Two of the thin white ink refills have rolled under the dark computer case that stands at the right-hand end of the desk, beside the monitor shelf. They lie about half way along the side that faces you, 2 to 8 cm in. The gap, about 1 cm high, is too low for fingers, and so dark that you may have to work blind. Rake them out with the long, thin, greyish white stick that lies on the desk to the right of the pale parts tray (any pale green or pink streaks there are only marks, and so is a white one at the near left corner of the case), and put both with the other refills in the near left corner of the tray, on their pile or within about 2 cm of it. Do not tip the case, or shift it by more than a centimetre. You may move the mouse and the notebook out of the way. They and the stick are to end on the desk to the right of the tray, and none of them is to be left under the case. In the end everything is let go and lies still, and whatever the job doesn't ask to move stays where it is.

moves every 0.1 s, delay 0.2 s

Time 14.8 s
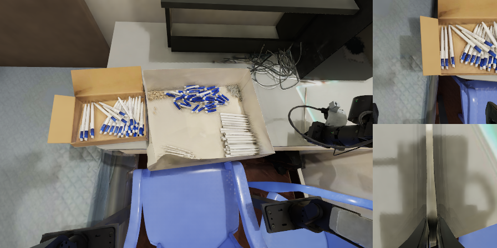C570 R619629290509596526595499469010 L410562272494589545599500513098

R507502523497500501500
R510498529500500500500
R511494534503500499500
R511491534508500497500
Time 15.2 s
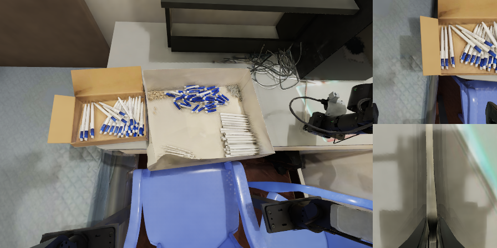C570 R621629297509596525595499469010 L410562272494589545599500513098

R511490532512500496500
R510491530516500494500
R510491530520500493500
R509491528522500492500
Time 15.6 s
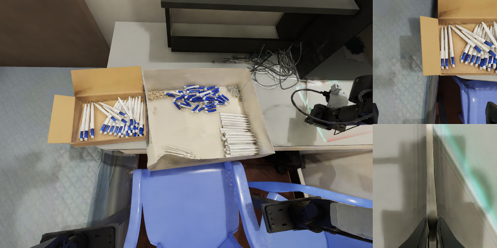C570 R623628304510595530595499469010 L410562272494589545599500513098

R509488528524500492500
R511482532527500491500
R512478536529500490500
R512477536529500490500
